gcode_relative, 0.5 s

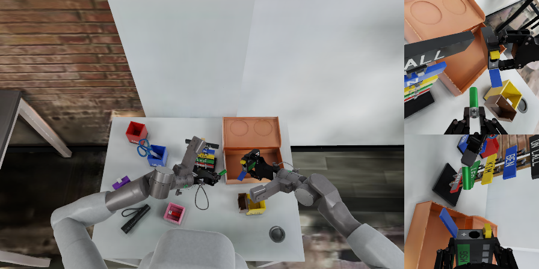R 427 -189 154, 53 65 -54, 60 15 78, 56. L 374 -68 163, 30 -70 -65, -58 -68 45, 13. Camera 15 -21 1214, 45 1 -89, 2 -100 0

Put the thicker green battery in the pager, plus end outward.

T1 G91 G1 X0.0 Y0.0 Z0.0 A0.0 B0.0 C0.0 S14.7
T2 G91 G1 X7.7 Y-46.0 Z15.5 A0.9 B6.0 C4.7 S0.0
